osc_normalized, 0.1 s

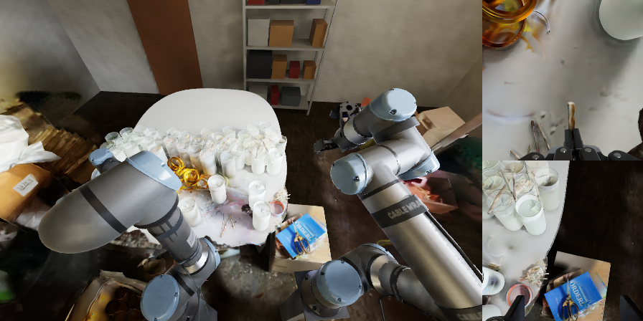R 376 -329 419, 45 1 -89, 2 -100 0, 88. L 436 526 105, 0 0 -100, -99 -12 0, 5. Camera -109 21 925, 68 -3 -73, -7 -100 -2

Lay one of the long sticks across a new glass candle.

[0.000, 0.000, 0.000, 0.000, 0.000, 0.000, -1.00, -0.037, -0.064, 0.079, 0.001, -0.001, -0.025, 0.99]
